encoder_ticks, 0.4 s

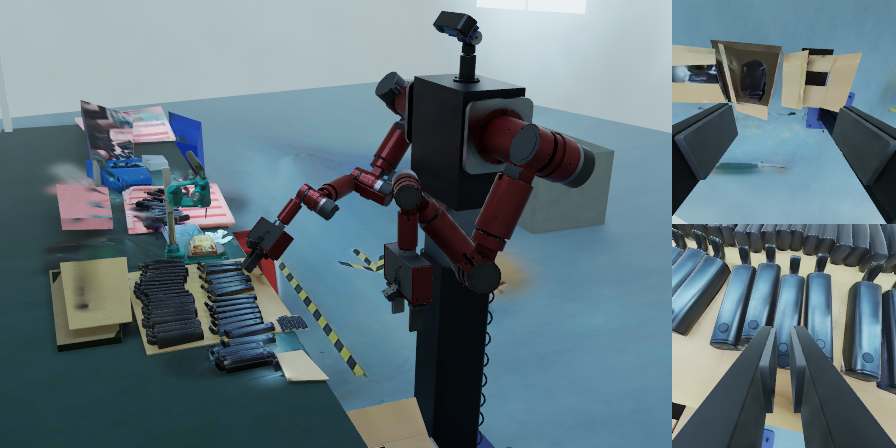R joints 131 -104 48 50 -8 -51 -142, 583 -193 54, 69 15 -71, 21 -98 0, 9. L joints -114 -89 106 -116 -10 140 -22, 371 442 164, -2 1 -100, 0 -100 -1, 78. Camera 982 1678 879, -32 -88 -34, -94 34 0
3537,869,2589,2621,1957,1463,438,9,750,1033,3249,727,1932,3640,1801,78

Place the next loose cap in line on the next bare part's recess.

3563,855,2585,2548,1961,1506,450,6,750,1033,3249,727,1932,3640,1801,78
